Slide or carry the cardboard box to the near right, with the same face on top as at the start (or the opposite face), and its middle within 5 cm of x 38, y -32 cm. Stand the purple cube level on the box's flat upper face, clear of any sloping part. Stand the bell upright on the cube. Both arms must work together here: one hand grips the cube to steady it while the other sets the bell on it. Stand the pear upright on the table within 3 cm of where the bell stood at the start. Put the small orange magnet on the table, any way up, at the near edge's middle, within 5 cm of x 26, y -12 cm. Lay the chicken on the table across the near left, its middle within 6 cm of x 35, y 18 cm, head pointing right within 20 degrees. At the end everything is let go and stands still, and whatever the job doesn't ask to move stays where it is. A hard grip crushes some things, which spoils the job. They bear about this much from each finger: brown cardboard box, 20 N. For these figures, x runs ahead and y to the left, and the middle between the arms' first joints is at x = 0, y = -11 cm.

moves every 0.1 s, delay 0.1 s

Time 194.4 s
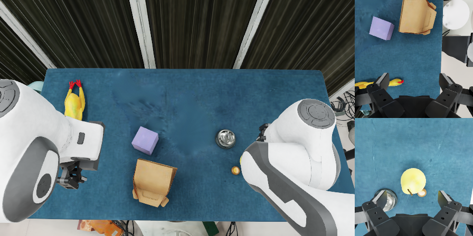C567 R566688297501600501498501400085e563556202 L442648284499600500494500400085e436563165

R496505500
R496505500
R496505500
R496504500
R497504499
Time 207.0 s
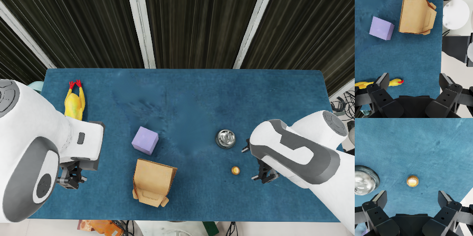C567 R559703292467594491524500403085e565559218 L442648284499600500494500400085e436563165

hold
hold
hold
hold
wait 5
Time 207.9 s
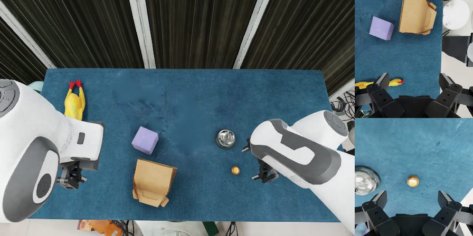C567 R559702292467594492524500403085e565559217 L442648284499600500494500400085e436563165

hold
hold
R497510498500499500467
R494519498500499500467
R491528498500499500470
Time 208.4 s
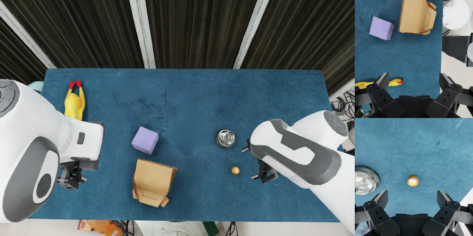C567 R559702292467594492524500403082e565559217 L442648284499600500494500400085e436563165

R490534499500499500479
R491535500500498500488
R493532501
R495528502
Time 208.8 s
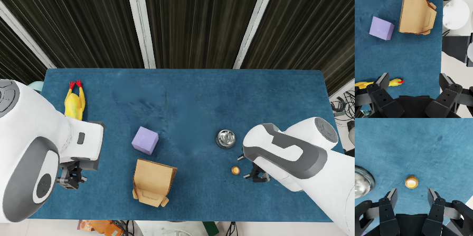C567 R556709291467594492523500403052e564560222 L442648284499600500494500400085e436563165

R496523503
R496520505
R496518505
R496517506
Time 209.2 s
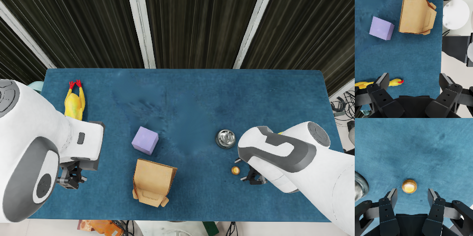C567 R555714290467594491524499403052e564562226 L442648284499600500494500400085e436563165

R496517506
R496516506
R497514507
R498512507
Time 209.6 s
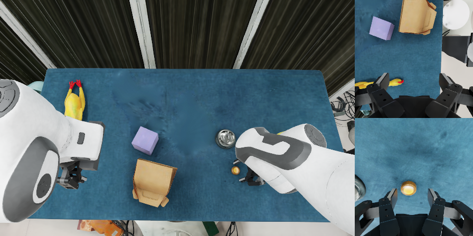C567 R554716289467594491524499403052e563563228 L442648284499600500494500400085e436563165

R498510508
R498509508
R498508509
R498508508
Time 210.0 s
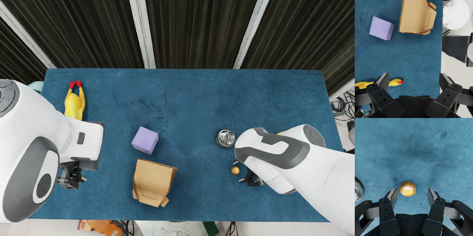C567 R554717289467594491524499403052e563563229 L442648284499600500494500400085e436563165

R499508507
R499507505
R500504503
R501501501
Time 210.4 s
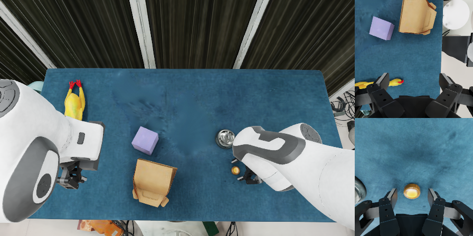C567 R553719291467594491525500403052e563564232 L442648284499600500494500400085e436563165

hold
R501497500
R501497499
R501497499
R501497499
R501497499
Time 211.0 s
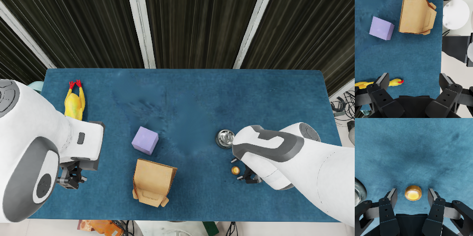C567 R553719291467594491525500403052e563565233 L442648284499600500494500400085e436563165

R500498499
R500498499
R499498499
R499498498
R500498498
R500498498
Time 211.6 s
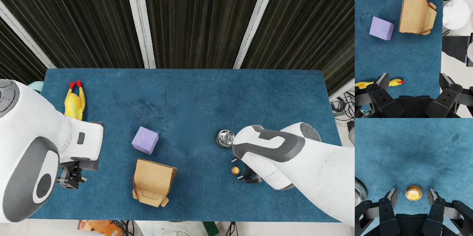C567 R553719292467594492525500403052e563565233 L442648284499600500494500400085e436563165

R500499497
R500500497
R500500497
R500500498
hold
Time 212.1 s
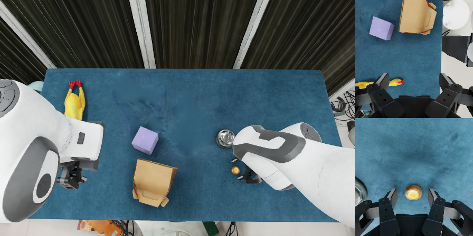C567 R553719291467594492525500403052e563564232 L442648284499600500494500400085e436563165

hold
hold
R500500500500500500460
R500500500499500500460
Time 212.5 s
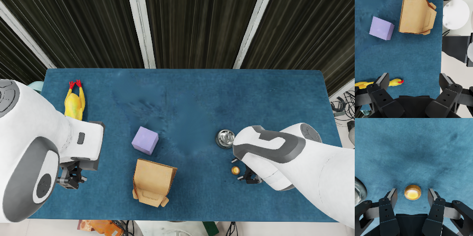C567 R553719291467594492525500403050e563564232 L442648284499600500494500400085e436563165

R500500500499501500460
R500499500499500500460
R500499500499500500469
R500500499499500500472
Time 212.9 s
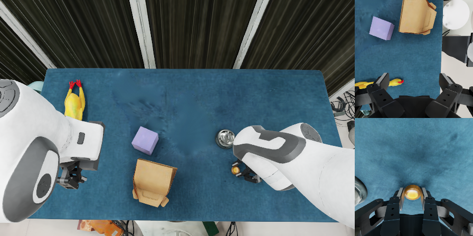C567 R553719291467594492525500403028e563564232 L442648284499600500494500400085e436563165

R500489499499500500472
R500478500500501500472
R489465493
R478456486
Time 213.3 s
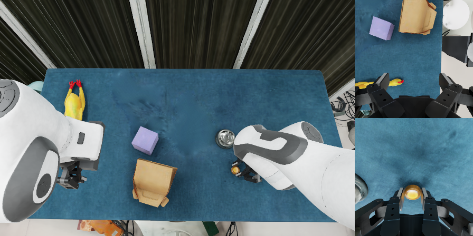C567 R553716291466594491525500403028e563563229 L442648284499600500494500400085e436563165

R466464477
R458476472
R455488470
R454496470
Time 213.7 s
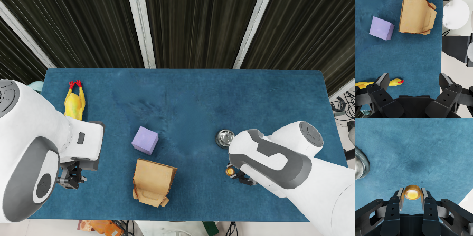C567 R544707287466594491525500403028e561559218 L442648284499600500494500400085e436563165

R456499473
R458500476
R458500477502501498490
R458499478503501498490
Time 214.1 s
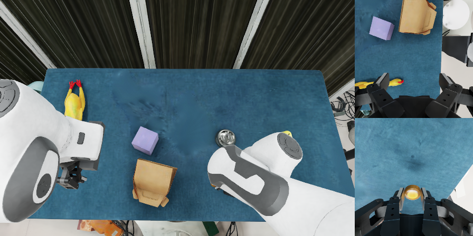C567 R530706278466593489526498403028e558557212 L442648284499600500494500400085e436563165

R458499478503501498490
R458499478503502499490
R458500478503502499490
R459501478503502499490
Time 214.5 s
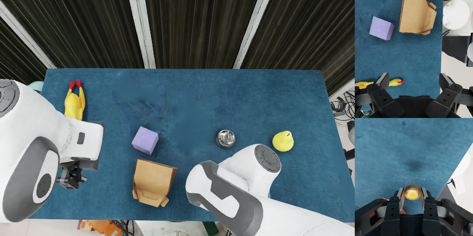C567 R519706271466593489526498404028e555557209 L442648284499600500494500400085e436563165

R472501485503501498490
R479509489503501498490
R485516493502502499490
R487521495502502499490
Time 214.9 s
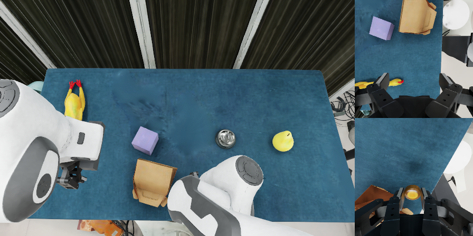C567 R508706265466593490526499403028e552557207 L442648284499600500494500400085e436563165

R488525495
R489524497
R490522501
R491520504
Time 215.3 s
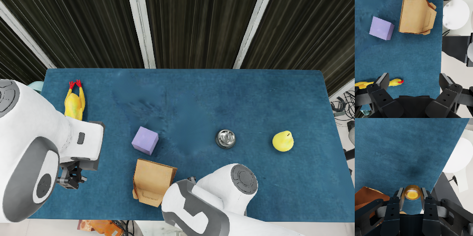C567 R506711262466594490524499403028e550558211 L442648284499600500494500400085e436563165

R492518506
R493518506
R493518506
R493518505
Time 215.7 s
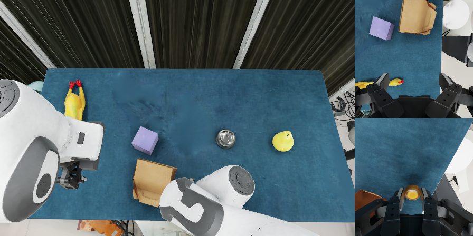C567 R506714262466594490524499403028e548559215 L442648284499600500494500400085e436563165

R494515505
R494512505
R494510505
R494508505
